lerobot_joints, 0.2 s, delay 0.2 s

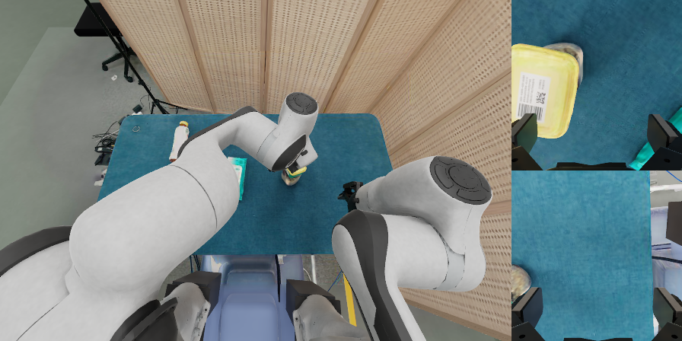R joints 1 -41 0 -153 1 113 46, 333 -243 307, 2 2 -100, -100 1 -2, 85. L joints -20 16 -14 -110 4 126 63, 522 -81 211, 1 -1 -100, -61 79 -2, 85. Camera 231 -3 858, 37 3 -93, 8 -100 0
{"right_j1.pos": 0.8, "right_j2.pos": -41.2, "right_j3.pos": -0.5, "right_j4.pos": -153.0, "right_j5.pos": 1.1, "right_j6.pos": 112.9, "right_j7.pos": 45.7, "right_grip.pos": 100, "left_j1.pos": -19.5, "left_j2.pos": 15.5, "left_j3.pos": -13.6, "left_j4.pos": -109.9, "left_j5.pos": 4.0, "left_j6.pos": 126.1, "left_j7.pos": 62.8, "left_grip.pos": 100}

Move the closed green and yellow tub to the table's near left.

{"right_j1.pos": 0.8, "right_j2.pos": -41.2, "right_j3.pos": -0.5, "right_j4.pos": -153.0, "right_j5.pos": 1.1, "right_j6.pos": 112.9, "right_j7.pos": 45.7, "right_grip.pos": 100, "left_j1.pos": -21.7, "left_j2.pos": 27.7, "left_j3.pos": -14.5, "left_j4.pos": -94.7, "left_j5.pos": 7.7, "left_j6.pos": 121.2, "left_j7.pos": 70.4, "left_grip.pos": 100}
